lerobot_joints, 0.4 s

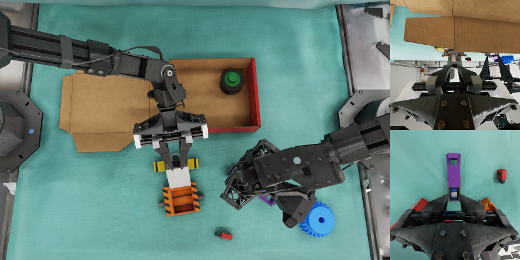R joints 18 15 24 1 51 -125, -112 -116 45, -1 0 -100, -79 61 1, 29. L joints 10 26 15 -56 67 -56, -83 38 80, -76 -11 -64, 14 -99 -1, 15. Camera -140 10 680, 21 -2 -98, -1 -100 2
{"right_j1.pos": 17.9, "right_j2.pos": 14.6, "right_j3.pos": 24.2, "right_j4.pos": 0.9, "right_j5.pos": 50.8, "right_j6.pos": -124.9, "right_grip.pos": 44, "left_j1.pos": 10.0, "left_j2.pos": 25.6, "left_j3.pos": 15.0, "left_j4.pos": -56.4, "left_j5.pos": 66.7, "left_j6.pos": -56.2, "left_grip.pos": 23}

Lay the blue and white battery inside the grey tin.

{"right_j1.pos": 33.0, "right_j2.pos": 3.2, "right_j3.pos": 32.5, "right_j4.pos": -14.3, "right_j5.pos": 50.6, "right_j6.pos": -100.1, "right_grip.pos": 52, "left_j1.pos": 5.5, "left_j2.pos": 23.5, "left_j3.pos": 14.3, "left_j4.pos": -56.2, "left_j5.pos": 65.0, "left_j6.pos": -61.1, "left_grip.pos": 0}
